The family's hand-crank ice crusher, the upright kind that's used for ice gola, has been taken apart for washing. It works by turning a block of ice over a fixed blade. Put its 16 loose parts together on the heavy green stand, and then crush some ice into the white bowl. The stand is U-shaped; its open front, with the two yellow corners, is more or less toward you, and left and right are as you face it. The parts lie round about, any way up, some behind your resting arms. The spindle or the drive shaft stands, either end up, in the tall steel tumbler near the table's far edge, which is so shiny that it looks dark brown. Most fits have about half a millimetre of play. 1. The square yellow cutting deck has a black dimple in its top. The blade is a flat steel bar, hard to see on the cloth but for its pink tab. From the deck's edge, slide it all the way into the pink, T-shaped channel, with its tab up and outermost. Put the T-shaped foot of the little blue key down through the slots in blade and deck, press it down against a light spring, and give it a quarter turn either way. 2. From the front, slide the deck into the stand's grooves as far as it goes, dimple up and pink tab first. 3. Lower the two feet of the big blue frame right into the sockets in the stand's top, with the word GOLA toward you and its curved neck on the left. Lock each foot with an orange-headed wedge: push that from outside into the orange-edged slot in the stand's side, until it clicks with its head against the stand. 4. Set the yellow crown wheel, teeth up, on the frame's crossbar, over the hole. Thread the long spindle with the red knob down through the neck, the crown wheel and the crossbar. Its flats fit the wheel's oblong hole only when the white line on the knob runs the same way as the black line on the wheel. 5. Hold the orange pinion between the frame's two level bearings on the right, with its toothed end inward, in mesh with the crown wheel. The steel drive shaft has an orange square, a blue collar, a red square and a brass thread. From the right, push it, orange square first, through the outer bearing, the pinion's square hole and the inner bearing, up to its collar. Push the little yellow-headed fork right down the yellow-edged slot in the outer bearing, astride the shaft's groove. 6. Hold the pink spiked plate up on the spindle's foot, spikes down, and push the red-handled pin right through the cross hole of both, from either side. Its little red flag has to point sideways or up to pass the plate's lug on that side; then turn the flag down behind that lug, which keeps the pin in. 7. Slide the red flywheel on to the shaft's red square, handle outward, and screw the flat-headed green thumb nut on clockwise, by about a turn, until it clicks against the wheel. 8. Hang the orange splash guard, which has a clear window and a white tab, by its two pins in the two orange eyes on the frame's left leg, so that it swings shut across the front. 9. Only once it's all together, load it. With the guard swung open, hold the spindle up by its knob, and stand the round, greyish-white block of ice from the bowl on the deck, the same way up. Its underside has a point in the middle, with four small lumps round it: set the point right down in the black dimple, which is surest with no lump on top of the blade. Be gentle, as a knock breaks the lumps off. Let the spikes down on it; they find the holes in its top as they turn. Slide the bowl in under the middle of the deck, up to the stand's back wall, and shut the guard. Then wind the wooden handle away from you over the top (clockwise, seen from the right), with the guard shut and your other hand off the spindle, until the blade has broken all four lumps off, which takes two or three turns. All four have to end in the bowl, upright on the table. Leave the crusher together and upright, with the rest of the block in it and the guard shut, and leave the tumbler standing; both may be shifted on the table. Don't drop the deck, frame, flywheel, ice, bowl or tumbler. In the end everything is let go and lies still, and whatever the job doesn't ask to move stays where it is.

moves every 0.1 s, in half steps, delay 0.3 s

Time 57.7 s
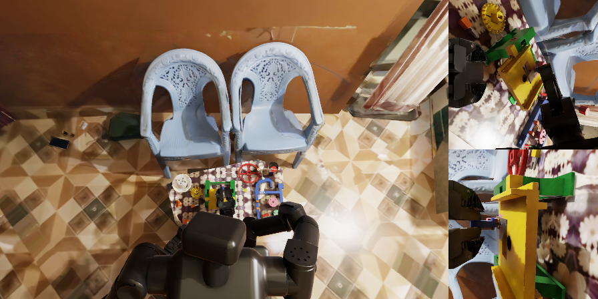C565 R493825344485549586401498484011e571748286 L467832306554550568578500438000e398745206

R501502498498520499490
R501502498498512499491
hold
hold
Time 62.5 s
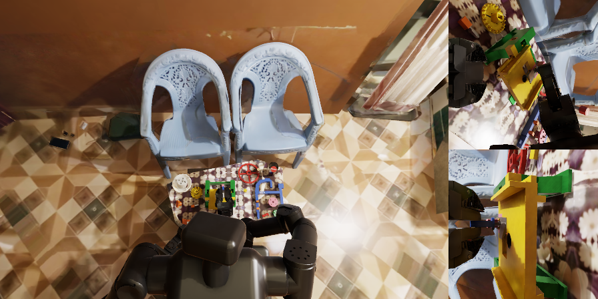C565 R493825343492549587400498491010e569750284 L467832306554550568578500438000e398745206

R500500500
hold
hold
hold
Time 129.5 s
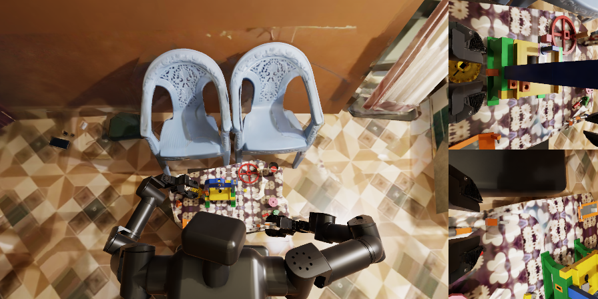C565 R552841296437576512516498599036e616714265 L458832342564576500500500400028e398754263

hold
hold
hold
hold
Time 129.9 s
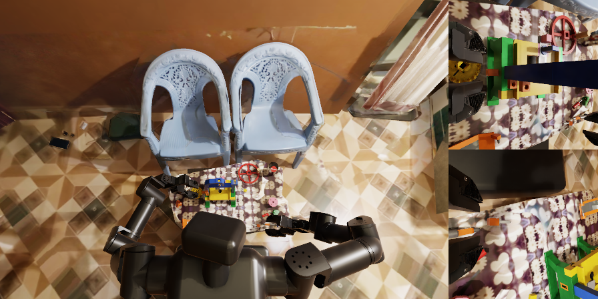C565 R552842296437577512518500598036e616715265 L458832342564576500500500400028e398754263

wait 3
R489510500
R478522500499502502500
R469532502
R467536502
R472528504
R484520502
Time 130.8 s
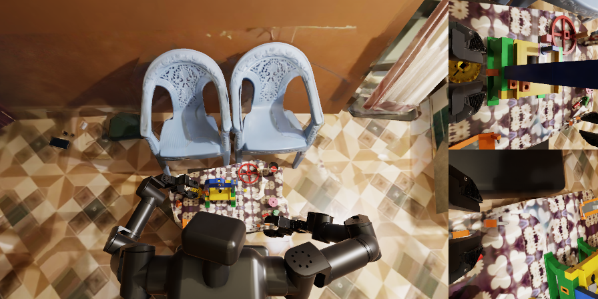C565 R548846295436576512518501598036e614718267 L458832342564576500500500400028e398754263

R494512504
R497508503
R498504504500502500465
R498502504499502502465
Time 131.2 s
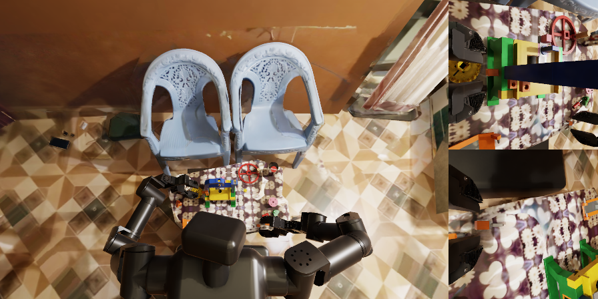C565 R544850296436576511518501598036e611722270 L458832342564576500500500400028e398754263

R498500504499500502473
R499500502500500500488
R499500502500500500488
R499500502500500500488
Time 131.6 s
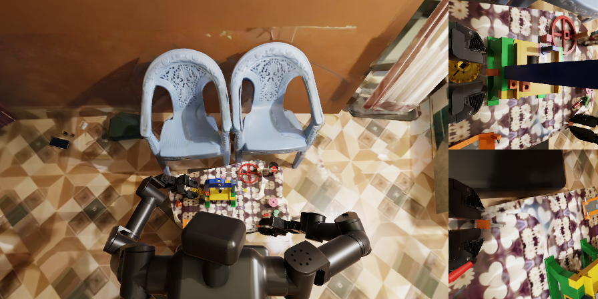C565 R544850296436576511519501598014e610723270 L458832342564576500500500400028e398754263

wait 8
R499482502
R499464502
R498458506
R494464510
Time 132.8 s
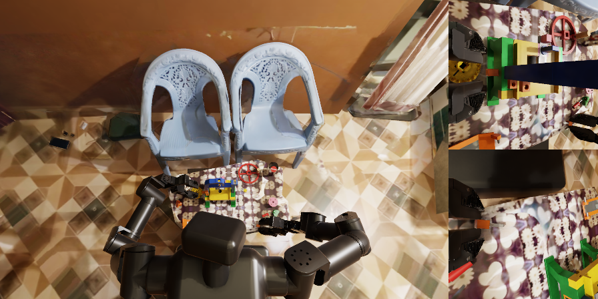C565 R544850296436576511519501598014e611722270 L458832342564576500500500400028e398754263

R489474521502496501490
R485480531
R472486564502492501490
R458490591500488500490
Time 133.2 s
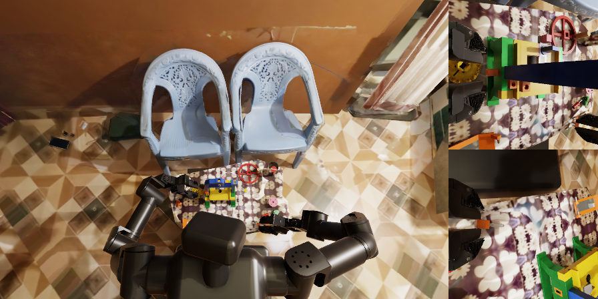C565 R544843298436576511518501598014e613718269 L458832342564576500500500400028e398754263

R455490615502486501490
R458492619503486499490e455528551
R459494621504488500490e450532549
R457494621504488502490
